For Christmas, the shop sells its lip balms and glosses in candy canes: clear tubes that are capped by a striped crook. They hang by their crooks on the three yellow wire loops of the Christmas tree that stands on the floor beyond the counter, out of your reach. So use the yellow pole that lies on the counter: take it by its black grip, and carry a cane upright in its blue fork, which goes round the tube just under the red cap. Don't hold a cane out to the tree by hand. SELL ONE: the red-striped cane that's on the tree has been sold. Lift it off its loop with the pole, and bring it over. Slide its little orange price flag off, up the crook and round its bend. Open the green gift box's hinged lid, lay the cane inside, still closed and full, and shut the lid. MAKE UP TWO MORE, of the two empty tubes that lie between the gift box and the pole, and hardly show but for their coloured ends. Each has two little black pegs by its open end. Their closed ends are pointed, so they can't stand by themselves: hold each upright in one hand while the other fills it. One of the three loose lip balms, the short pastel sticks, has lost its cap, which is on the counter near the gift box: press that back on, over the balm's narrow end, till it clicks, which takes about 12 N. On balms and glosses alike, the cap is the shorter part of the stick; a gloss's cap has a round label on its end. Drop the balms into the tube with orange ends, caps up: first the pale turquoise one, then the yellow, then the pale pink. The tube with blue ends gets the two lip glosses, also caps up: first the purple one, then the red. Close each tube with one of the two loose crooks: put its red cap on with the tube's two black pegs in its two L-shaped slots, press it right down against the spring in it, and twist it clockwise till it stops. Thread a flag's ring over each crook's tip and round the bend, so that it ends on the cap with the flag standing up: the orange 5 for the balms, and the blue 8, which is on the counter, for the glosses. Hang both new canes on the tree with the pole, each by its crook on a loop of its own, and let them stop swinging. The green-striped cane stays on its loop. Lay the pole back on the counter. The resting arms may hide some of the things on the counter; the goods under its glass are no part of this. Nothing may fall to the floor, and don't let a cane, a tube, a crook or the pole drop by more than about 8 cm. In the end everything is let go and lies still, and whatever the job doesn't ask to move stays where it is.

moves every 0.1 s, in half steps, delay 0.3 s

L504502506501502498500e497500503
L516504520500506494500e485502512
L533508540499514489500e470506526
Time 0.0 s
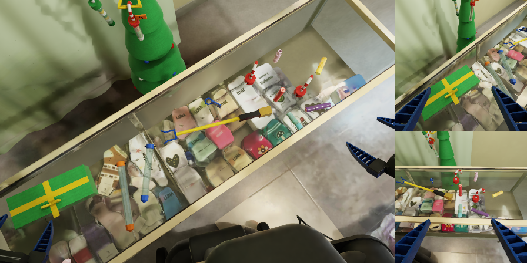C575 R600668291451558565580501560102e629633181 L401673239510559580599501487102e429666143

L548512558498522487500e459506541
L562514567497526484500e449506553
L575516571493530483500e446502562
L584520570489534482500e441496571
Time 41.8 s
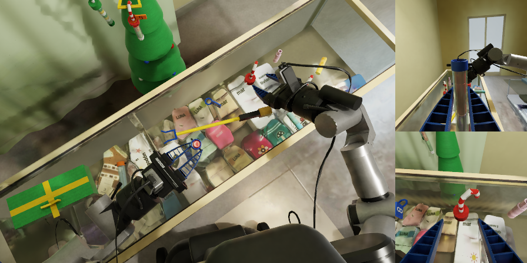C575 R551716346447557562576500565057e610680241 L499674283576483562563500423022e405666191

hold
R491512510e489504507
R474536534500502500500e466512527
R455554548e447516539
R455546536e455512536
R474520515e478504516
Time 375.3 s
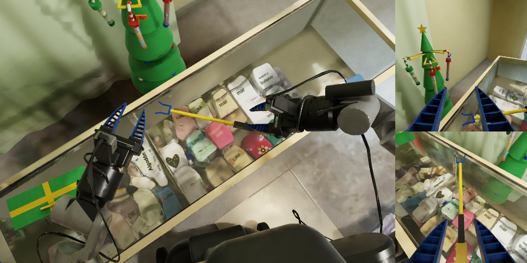C575 R540698310427566516522500598044e632643249 L458672308535503594594499465047e417680180

Re499510497
hold
hold
hold
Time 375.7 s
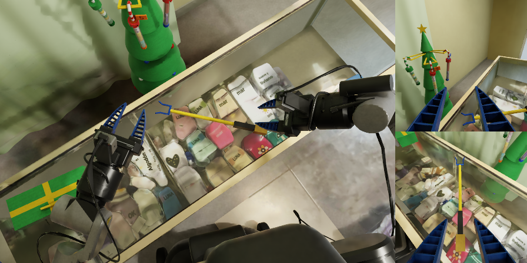C575 R542695310427567517522499598044e633638247 L458672308535503594594499465047e417680180

hold
hold
hold
hold
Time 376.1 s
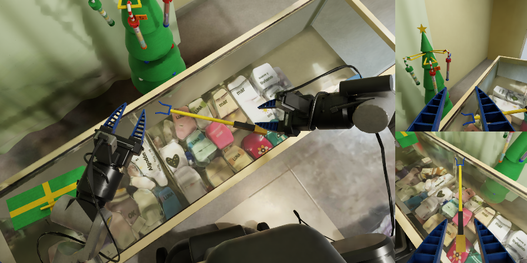C575 R542695310427567516522500598044e633639247 L458672308535503594594499465047e417680180

hold
hold
hold
hold
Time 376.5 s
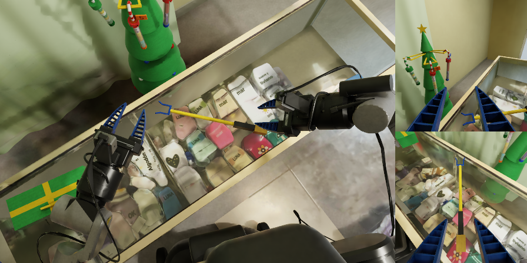C575 R542695310427567516522500598044e633639247 L458672308535503594594499465047e417680180

hold
hold
hold
hold
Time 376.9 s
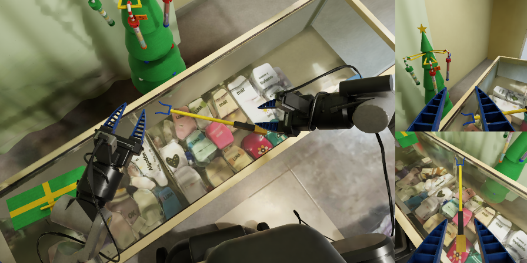C575 R542695310427567516522500598044e633639247 L458672308535503594594499465047e417680180

done
